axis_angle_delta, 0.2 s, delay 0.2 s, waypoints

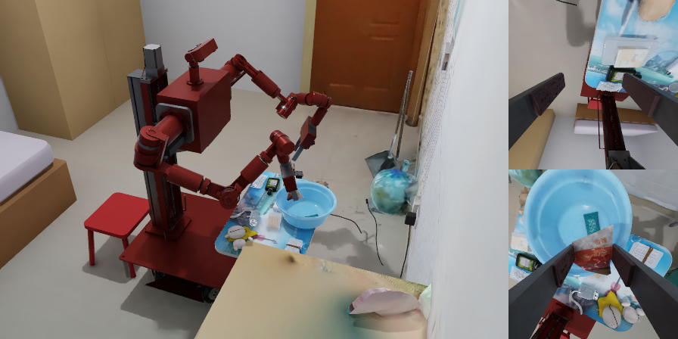R 443 -61 176, 21 22 -95, 41 -90 -12, 47. L 349 288 140, -41 -9 -91, 24 -97 -1, 80. Camera 784 -1473 1279, -28 78 -56, 94 34 0

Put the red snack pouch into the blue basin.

right position: -1.5 6.9 -11.0; rotation: -0.99 0.13 -0.06 0.8; gripper: 2.9
left position: -0.2 -0.3 -0.2; rotation: -0.47 0.75 -0.47 0.4; gripper: 7.9
